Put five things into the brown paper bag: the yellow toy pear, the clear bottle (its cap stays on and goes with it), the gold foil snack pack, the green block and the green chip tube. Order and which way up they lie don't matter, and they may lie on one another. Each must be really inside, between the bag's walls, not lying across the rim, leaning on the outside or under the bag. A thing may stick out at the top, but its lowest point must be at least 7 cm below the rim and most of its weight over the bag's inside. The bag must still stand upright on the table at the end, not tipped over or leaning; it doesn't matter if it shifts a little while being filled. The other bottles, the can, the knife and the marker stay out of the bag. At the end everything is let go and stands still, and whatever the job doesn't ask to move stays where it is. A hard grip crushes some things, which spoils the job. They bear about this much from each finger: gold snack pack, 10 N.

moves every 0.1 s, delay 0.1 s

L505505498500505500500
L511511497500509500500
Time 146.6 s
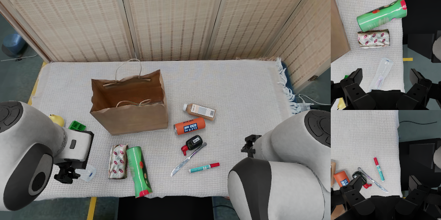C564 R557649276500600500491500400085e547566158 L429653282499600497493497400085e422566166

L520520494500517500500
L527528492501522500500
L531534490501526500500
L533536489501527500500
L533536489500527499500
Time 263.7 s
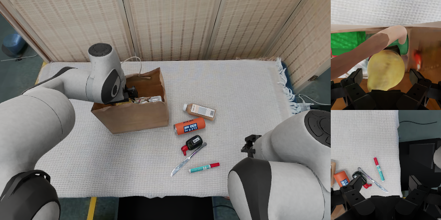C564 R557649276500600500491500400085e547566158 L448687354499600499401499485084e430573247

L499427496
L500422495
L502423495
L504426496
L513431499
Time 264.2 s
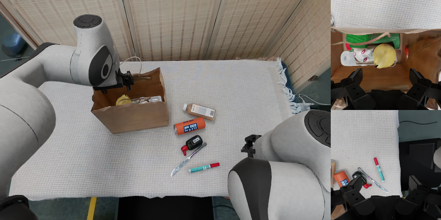C564 R557649276500600500491500400085e547566158 L447659354498600500401498484084e430568239

L521434502
L531437505
L537439507
L538444509
L536448511
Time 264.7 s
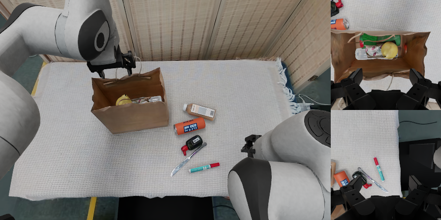C564 R557649276500600500491500400085e547566158 L456634354498600500401498486084e431567237

L526468512
L516486512
L508500511
L504506508
L503505506
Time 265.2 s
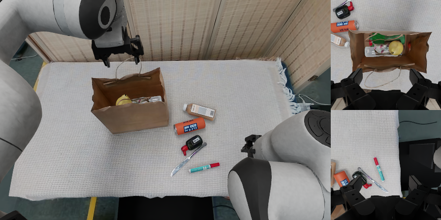C564 R557649276500600500491500400085e547566158 L461625356499600500401499486084e433568239

L503502504
L502499502
L501498500
L500498499
L499499499
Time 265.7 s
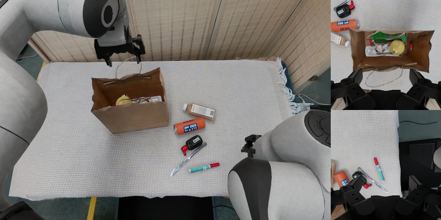C564 R557649276500600500491500400085e547566158 L462626357499600500401499486084e433569241

hold
hold
L500500498
L501500498
L501500498
L500500498
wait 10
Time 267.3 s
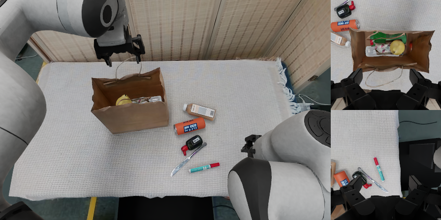C564 R557649276500600500491500400085e547566158 L462626357499600500401499486084e433569241

hold
hold
hold
hold
hold
